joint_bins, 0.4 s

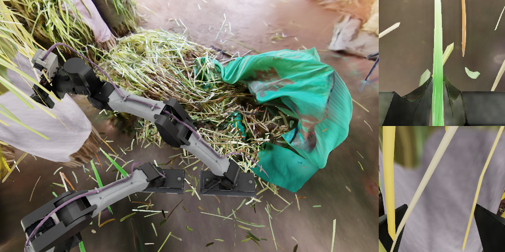R joints 68 139 131 14 -21 3, 210 529 443, 2 99 12, 100 -2 -1, 87. L joints 134 142 89 -49 41 107, -205 482 24, 58 33 -74, 52 -85 3, 14. Camera -193 10 959, 48 2 -88, 4 -100 0

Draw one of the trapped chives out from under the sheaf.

128 128 127 128 128 128 255 128 127 126 130 128 127 82
